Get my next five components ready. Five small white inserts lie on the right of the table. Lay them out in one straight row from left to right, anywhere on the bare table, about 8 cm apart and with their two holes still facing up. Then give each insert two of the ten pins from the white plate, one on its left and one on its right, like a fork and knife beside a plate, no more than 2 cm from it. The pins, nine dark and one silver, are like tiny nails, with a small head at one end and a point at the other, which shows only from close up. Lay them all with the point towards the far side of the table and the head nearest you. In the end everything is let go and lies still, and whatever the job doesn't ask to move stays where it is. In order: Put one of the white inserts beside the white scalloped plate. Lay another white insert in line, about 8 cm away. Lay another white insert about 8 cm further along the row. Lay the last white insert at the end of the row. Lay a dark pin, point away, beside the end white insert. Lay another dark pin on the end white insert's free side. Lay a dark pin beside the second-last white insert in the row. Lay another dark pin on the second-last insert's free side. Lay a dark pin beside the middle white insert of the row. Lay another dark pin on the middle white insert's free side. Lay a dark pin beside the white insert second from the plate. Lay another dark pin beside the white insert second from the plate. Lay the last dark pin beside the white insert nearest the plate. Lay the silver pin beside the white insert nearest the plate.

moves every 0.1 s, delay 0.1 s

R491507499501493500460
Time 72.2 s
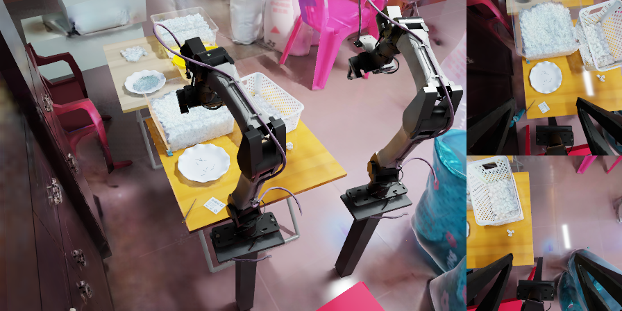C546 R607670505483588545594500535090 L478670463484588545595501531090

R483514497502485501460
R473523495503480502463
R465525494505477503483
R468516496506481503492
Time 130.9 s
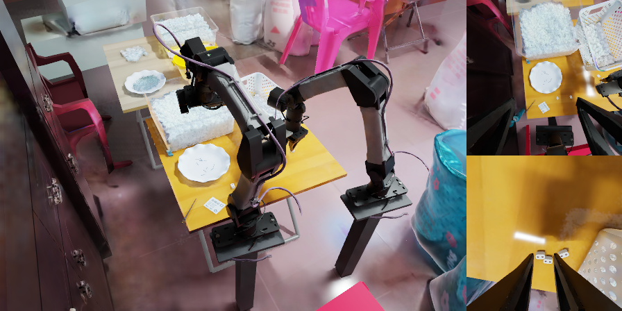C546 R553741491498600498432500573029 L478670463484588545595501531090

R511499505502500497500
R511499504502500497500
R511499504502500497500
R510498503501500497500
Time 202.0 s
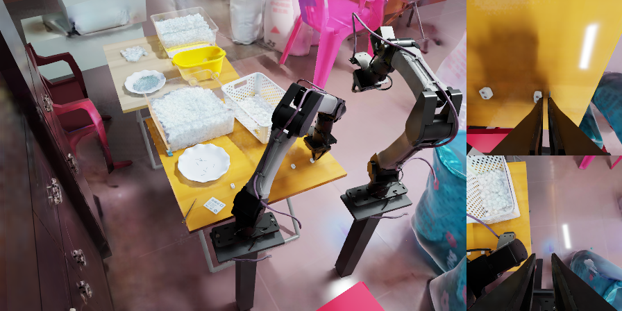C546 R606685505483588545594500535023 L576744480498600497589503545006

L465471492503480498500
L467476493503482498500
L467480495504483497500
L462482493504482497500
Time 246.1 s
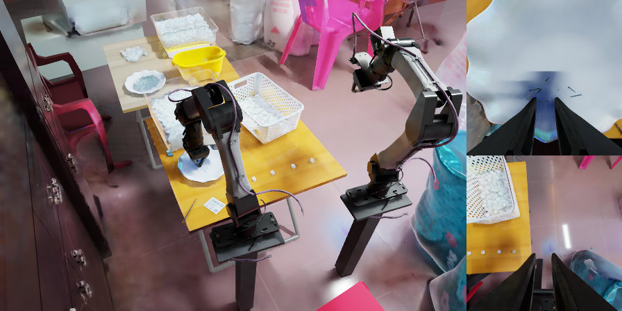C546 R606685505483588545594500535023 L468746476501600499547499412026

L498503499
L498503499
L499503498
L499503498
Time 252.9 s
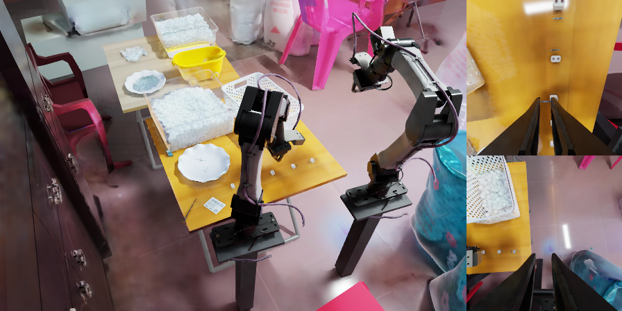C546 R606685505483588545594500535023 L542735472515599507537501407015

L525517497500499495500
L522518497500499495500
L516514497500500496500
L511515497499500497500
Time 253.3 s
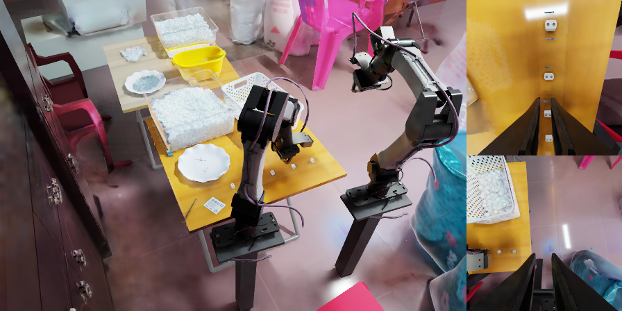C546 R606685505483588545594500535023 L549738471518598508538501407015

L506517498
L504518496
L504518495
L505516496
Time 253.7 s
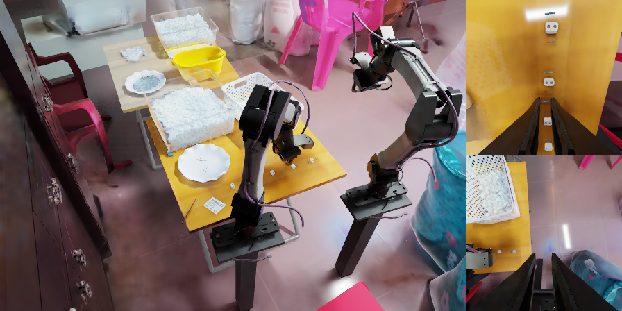C546 R606685505483588545594500535023 L550741472518598508539500408015

L506515496
L506515496
L505515495
L504513495
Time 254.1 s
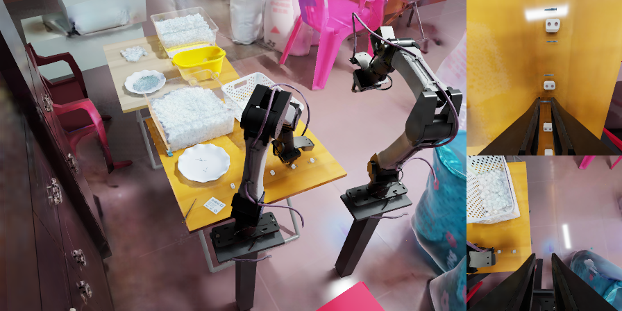C546 R606685505483588545594500535023 L551744472518598508539501408015

L504510495
L504508495
L504508494
L504508494
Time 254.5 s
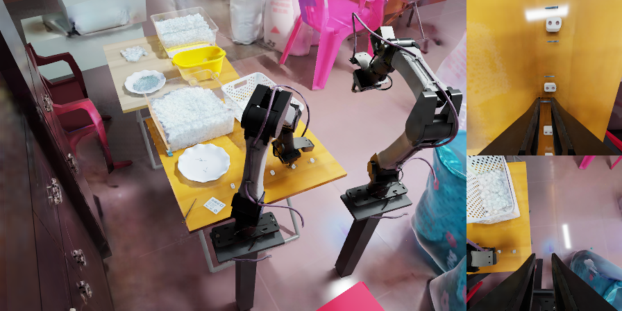C546 R606685505483588545594500535023 L551745472518598509539501408015

L503508494
L502507495
L502504497
L502501499
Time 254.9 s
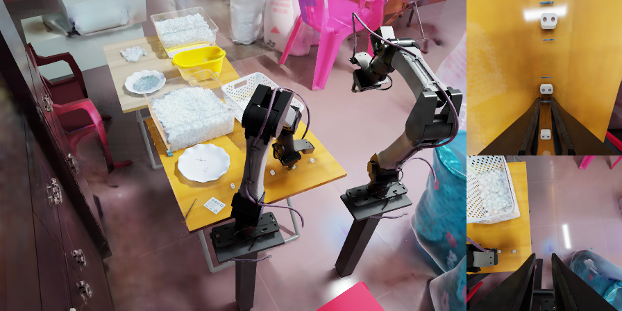C546 R606685505483588545594500535023 L551746471519598507538499408015

hold
hold
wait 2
L501494503502500499507
L502488508504500498507
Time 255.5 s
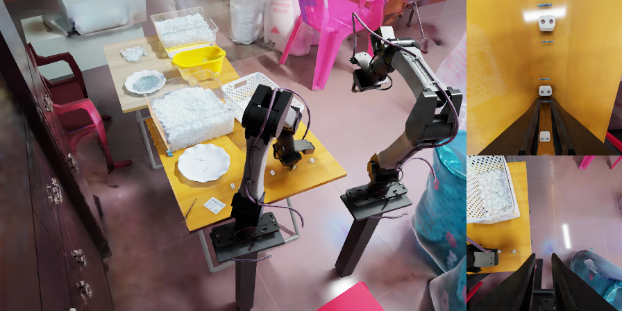C546 R606685505483588545594500535023 L552747471520598507538499407016

L504482511505500498500
L505475513507500497500
L503475510505500498500
L502477506503500499500
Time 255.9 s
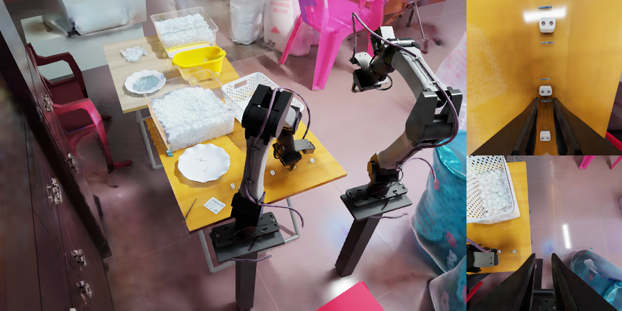C546 R606685505483588545594500535023 L552746471521598508538499407021

L498479501500492501500
L495481496498484502500
L492479496498477502500
L489478500500474503500
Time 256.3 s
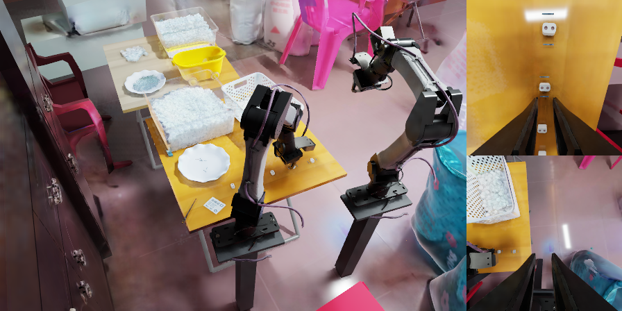C546 R606685505483588545594500535023 L552743470520598507545497411021

L484480501501471503492
L480483501501470504492
L477485500500469504495
L475487498500470504500
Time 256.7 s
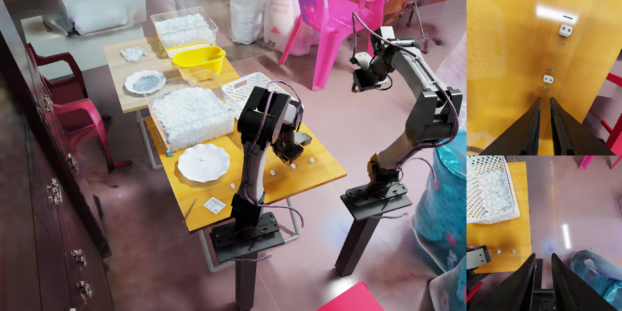C546 R606685505483588545594500535023 L550739470516598510566497425014

L471488498500469504500
L469488498500469504500
L468488499500470504500
L468488499500470504500
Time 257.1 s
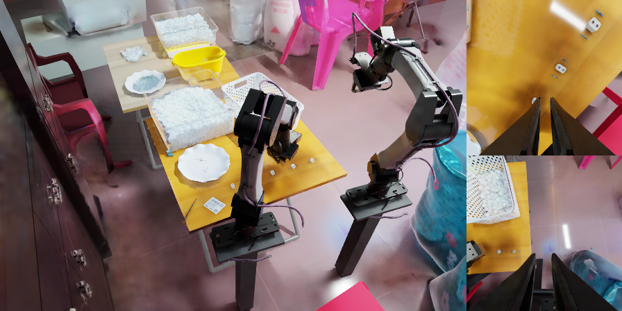C546 R606685505483588545594500535023 L543737468511599511584497446013

L466489498500470504500
L466490498499470504500
L465491498499470504500
L465491498499471504500
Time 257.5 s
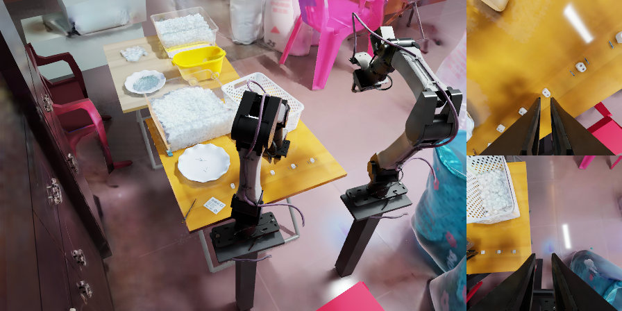C546 R606685505483588545594500535023 L535736468507599511596497473013

L465491498499471504500
L466491499499471503500
L466492499499471503500
L466492500499472503500
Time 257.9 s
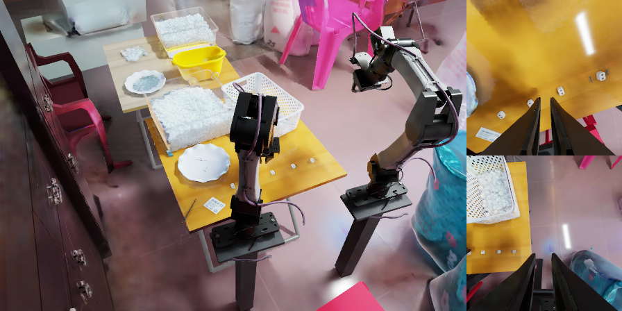C546 R606685505483588545594500535023 L526736468503600509600497501013

L466492501500472504500
L466492502500472504500
L467492503499472504500
L466492504499472503500
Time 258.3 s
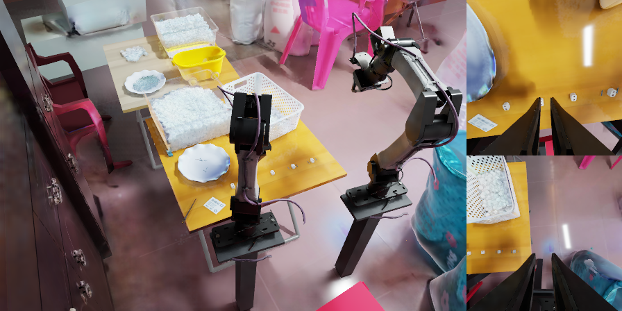C546 R606685505483588545594500535023 L518736468501600507596497529013

L467492506499472503500
L467494506498472503500
L468495505498472503500
L467496505498472502500
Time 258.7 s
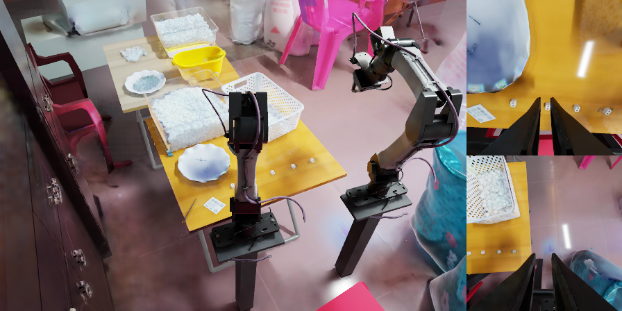C546 R606685505483588545594500535023 L509735469500600506584497554013

L467496505498472502500
L467496506497472502500
L469497506497472502500
L470497506497472501500
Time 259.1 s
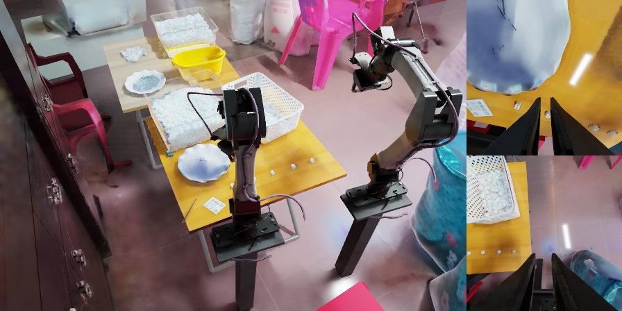C546 R606685505483588545594500535023 L500736471499600503565498576013

L470498505497472501500
L470498505497472500500
L472498505498472500500
L473498505498472500500
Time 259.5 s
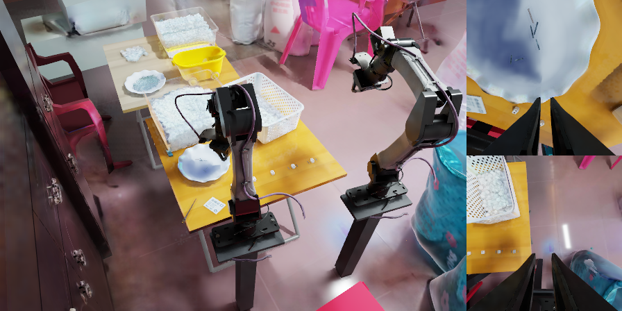C546 R606685505483588545594500535023 L492737474500600501542499591013

L475499504498477500500
L476499505498482500500
L477500504498489501500
L478500504498494501500
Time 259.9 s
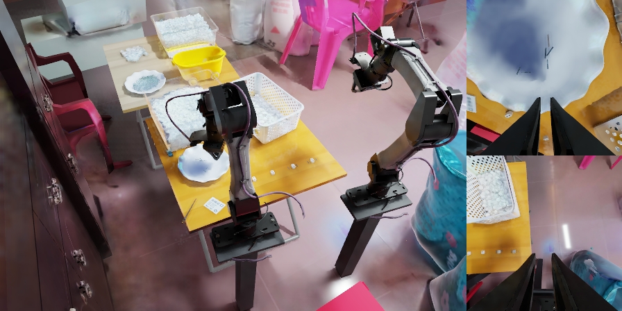C546 R606685505483588545594500535023 L485738476501600501521499598013

L479501503498497501500
L480501503498498502500
L485500501
L486500501
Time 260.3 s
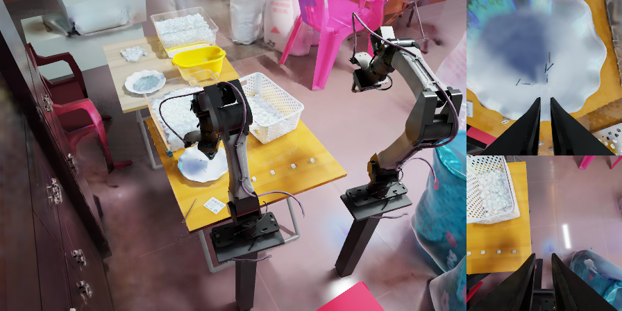C546 R606685505483588545594500535023 L481740478502600501516499599013

L486500502
L485500503
L485502503
L486503502
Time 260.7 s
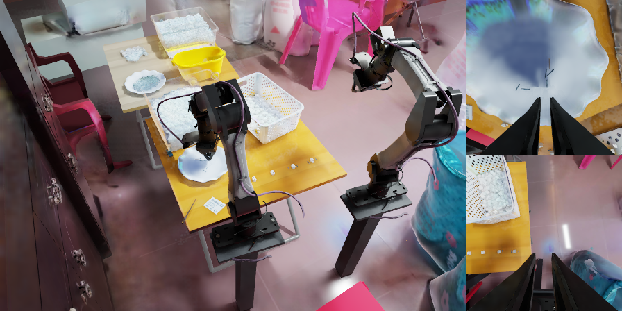C546 R606685505483588545594500535023 L479741478502600500516500599013

L487503502
L489500502
L490498501
L491497501
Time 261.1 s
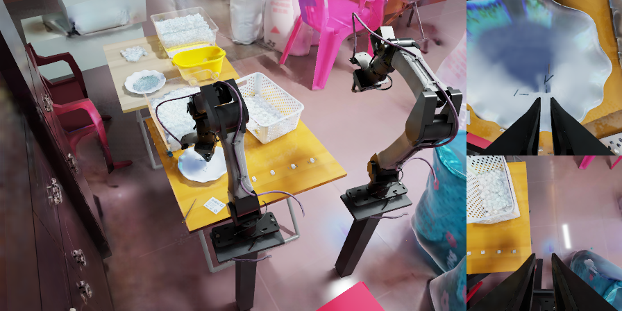C546 R606685505483588545594500535023 L478743479502600500516500599013

L491497501
L491497500
L492497500
L494498498
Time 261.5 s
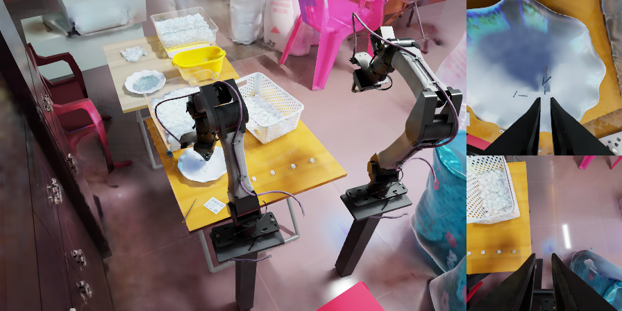C546 R606685505483588545594500535023 L477742479501600501516499599013

L497499497
L499500496
L500500497
L501501498
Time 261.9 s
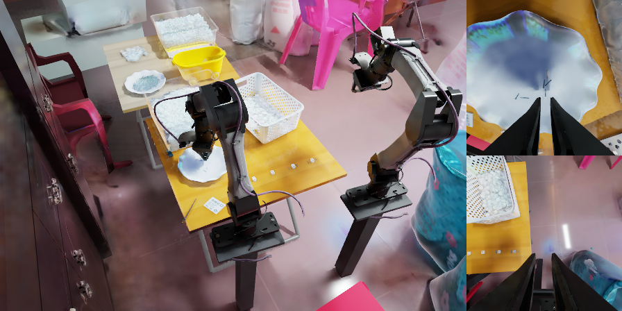C546 R606685505483588545594500535023 L475742479500600500517500599013

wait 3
L502505500
L504510500500501499500
L505513500
L505515500
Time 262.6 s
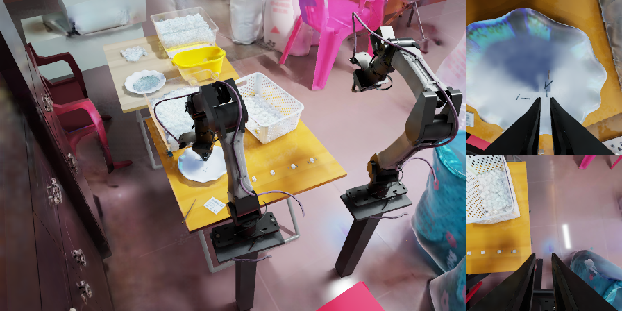C546 R606685505483588545594500535023 L475743479500600499517501599013

L505513499
L504510500
L503507501
L503505501
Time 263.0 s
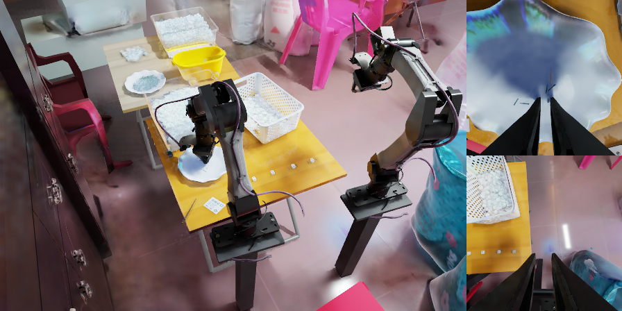C546 R606685505483588545594500535023 L476746478500600498517502599013

L504504500
L504504500
L504504499
L504503500
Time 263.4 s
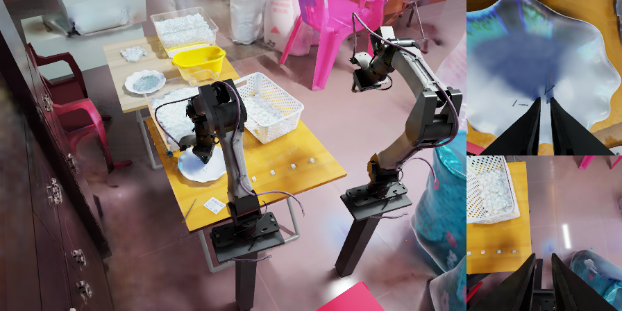C546 R606685505483588545594500535023 L476746479500600499517501599013

L503503500500500499495
L503502500500500499495
L503502498500500499495
L503502497499500499495
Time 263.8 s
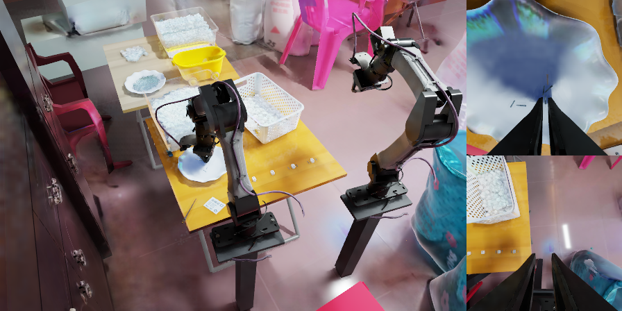C546 R606685505483588545594500535023 L476746479500600500517500599005

L503502496
L502502497
L502502497
L503502497
L501496501501500500500
L499490505503500501500
L497483508504500502500
L496476511505500502500
L497476508504500501500
L499476505503500501500
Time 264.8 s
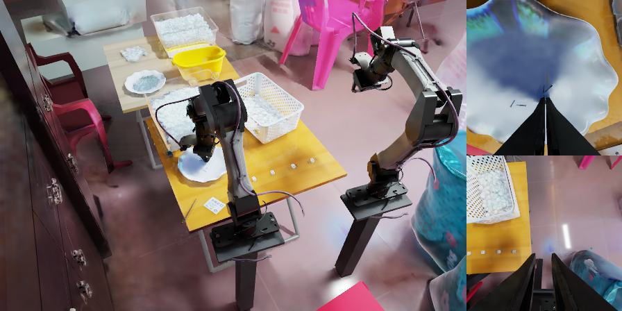C546 R606685505483588545594500535023 L476746479500600500517500599001

L498477505503500501500
L498477504502500501500
L499478503502500501500
L498478504
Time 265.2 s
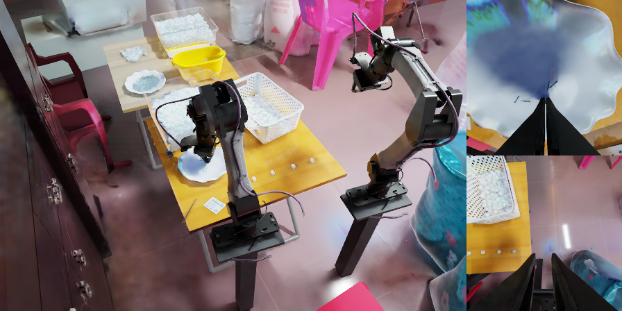C546 R606685505483588545594500535023 L477746477501600497517503598001

L497479506503500502500
L496479508504500502500
L496480509504500502500
L495480510505500502500
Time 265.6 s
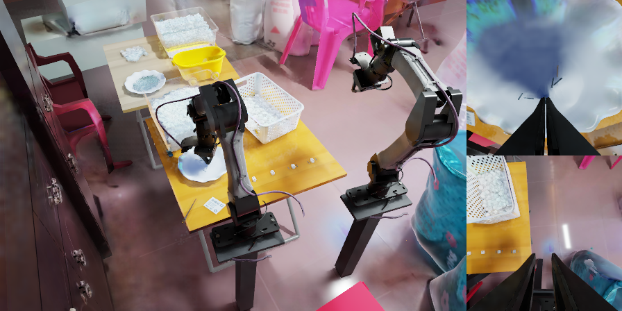C546 R606685505483588545594500535023 L478745476502600495517505598001

L495480510505500502500
L495482510505500502500
L496488506503500502500
L498496502
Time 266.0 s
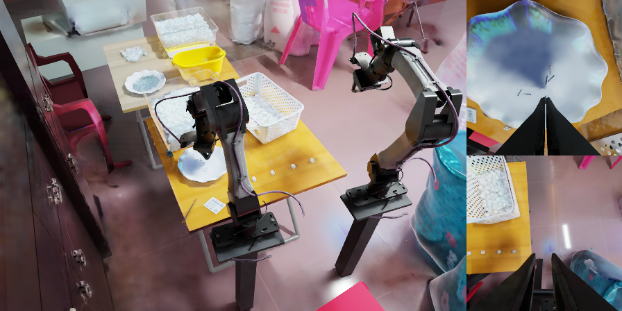C546 R606685505483588545594500535023 L477741478500600499517501598001

hold
L500502498
L499502499
hold
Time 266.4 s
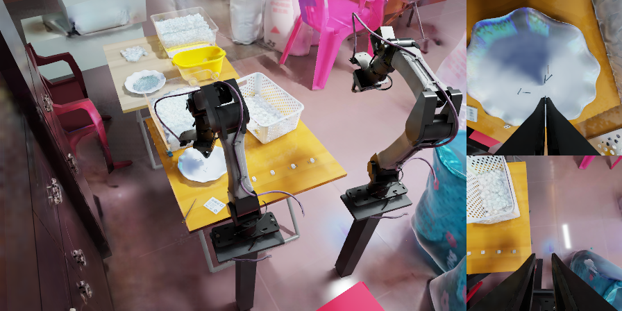C546 R606685505483588545594500535023 L477740479500600499517501598001

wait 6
L508497497500507500500
L516492494500514500500
L530489489500519499500
L539487486501522500500
L532489487500518500500
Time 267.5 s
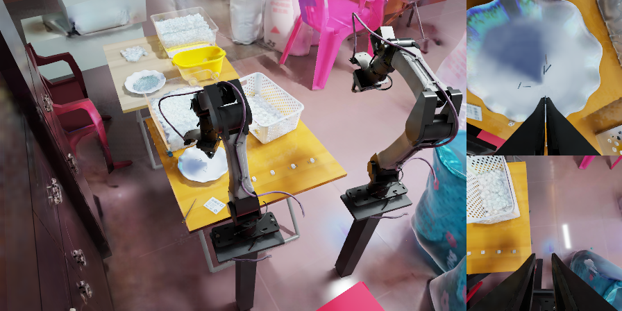C546 R606685505483588545594500535023 L482739477500600499529501596001

L533492487500516499500
L534495488500515499500
L538496485500515499500
L543495487501517500500
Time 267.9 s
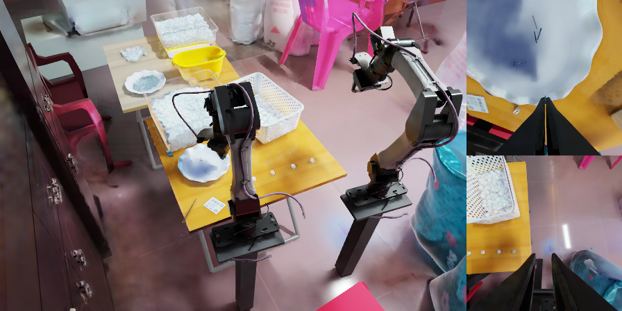C546 R606685505483588545594500535023 L493736473500600499545501589001

L543495489501516500500
L541497490501515499500
L540498491501515499500
L541500490500514499500
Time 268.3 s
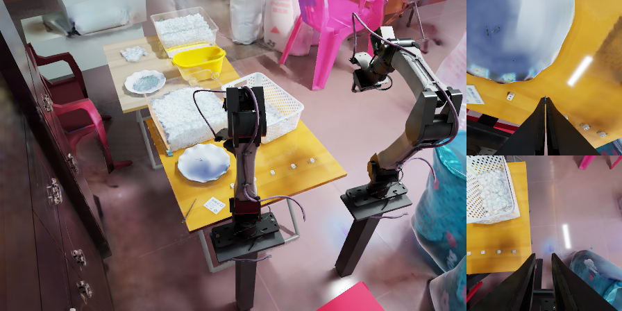C546 R606685505483588545594500535023 L507735470500600499561501579001

L542500491501514499500
L543501493501514499500
L542501494501513499500
L539502496501512499500
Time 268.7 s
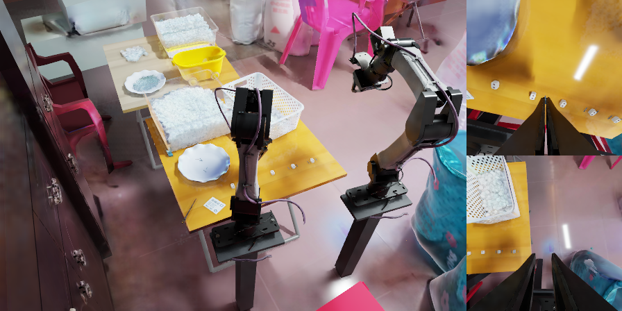C546 R606685505483588545594500535023 L521736467499600498575502566001

L539504498501513499500
L538507500501514499500
L531507502501512499500
L526511504501513499500
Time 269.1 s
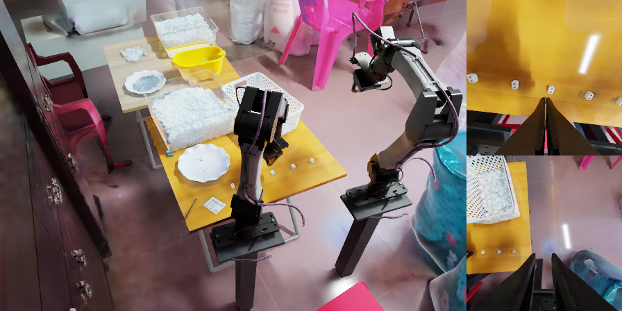C546 R606685505483588545594500535023 L534737465499600499585501553001

L522512506501513499500
L519513506501513499500
L514514506501510499500
L508513506501506499500
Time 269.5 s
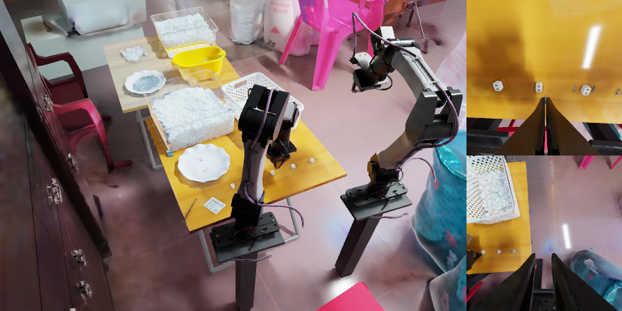C546 R606685505483588545594500535023 L540740465499600498591502542001

L504512505501503499500
L503513503
L502513501
L500514499
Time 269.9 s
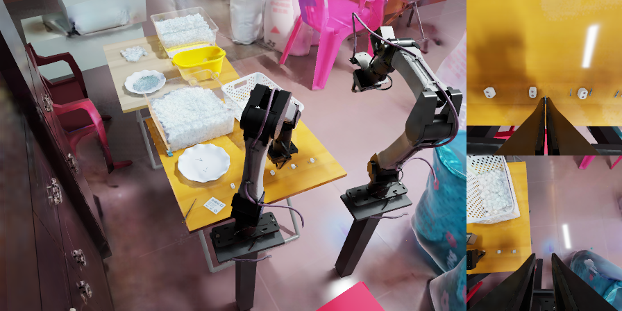C546 R606685505483588545594500535023 L541742467500600500592500540001

L499515498
L497515498
L498512498
L498509497
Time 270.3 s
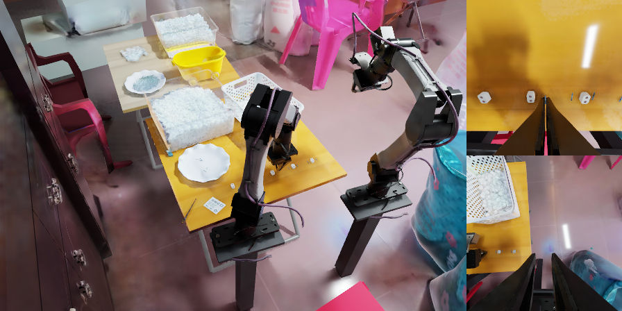C546 R606685505483588545594500535023 L541745467500600500592500539001

L499507498
L499507497
L499507497
L498507497
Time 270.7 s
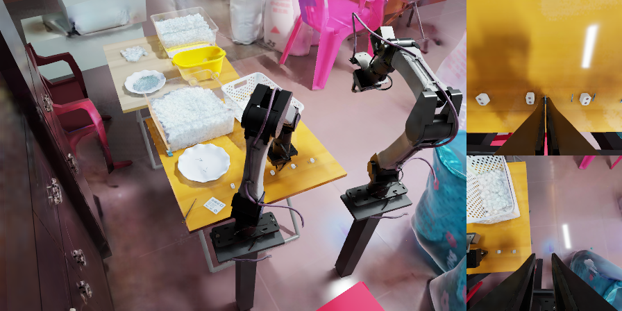C546 R606685505483588545594500535023 L542745467500600501592500539001

L498506497
L499504498
hold
hold
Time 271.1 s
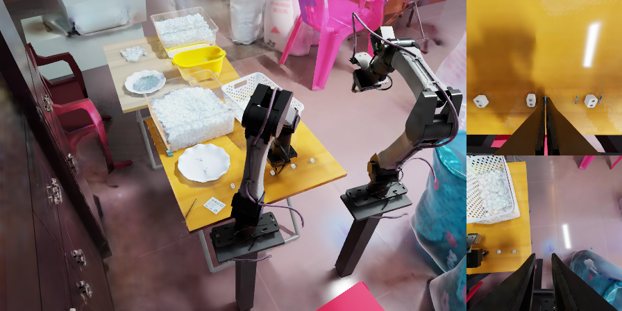C546 R606685505483588545594500535023 L541747466499600499593501538001

hold
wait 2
L502495503502499499507
L504490507504499498507
L505484510505499497506
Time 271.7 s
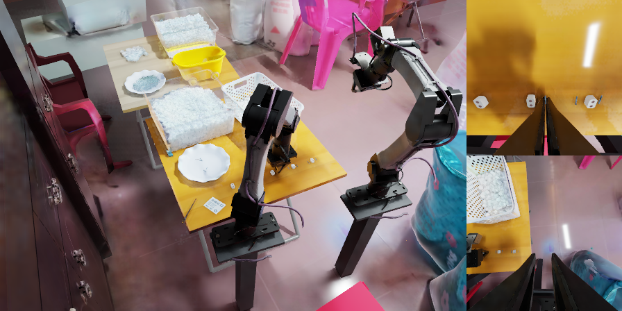C546 R606685505483588545594500535023 L541747466499600500593501538003

L507477513506499497500
L505477510504499497500
L503477506503499498500
L498478499500492499500
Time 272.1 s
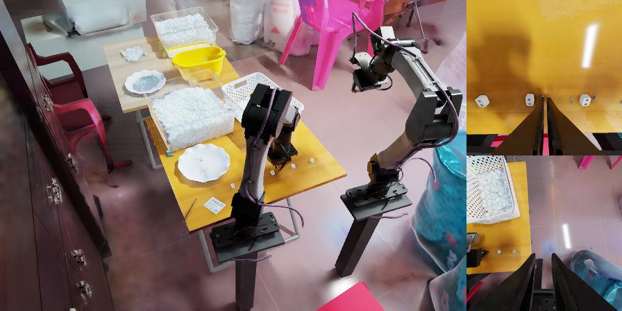C546 R606685505483588545594500535023 L542745468500600501592499538004

L494477493498484500500
L490476496499478500500
L487475500501474499500
L484476504502473499513
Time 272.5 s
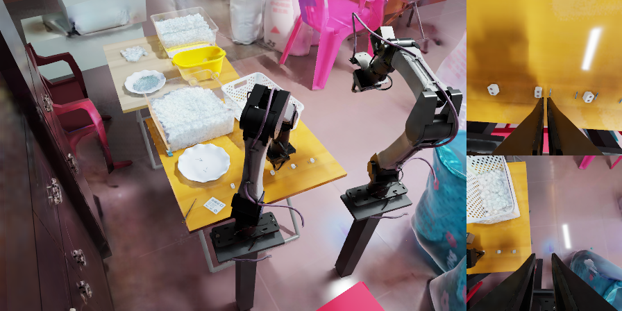C546 R606685505483588545594500535023 L539742466499600498587502549004

L481478504502472499513
L478480504502472499507
L475481504502472499500
L472482503502473499500
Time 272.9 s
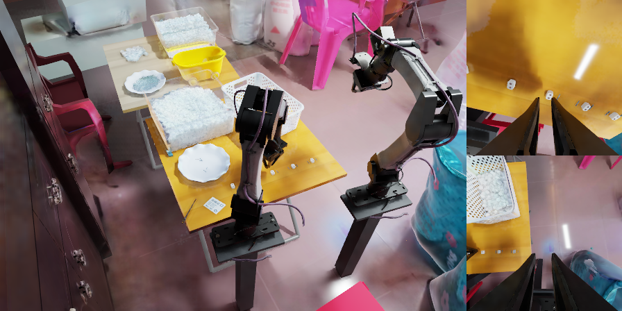C546 R606685505483588545594500535023 L531739467499600498571502571017

L470484501502473499500
L469486500501473499500
L469488498501474500500
L469490497500474500500
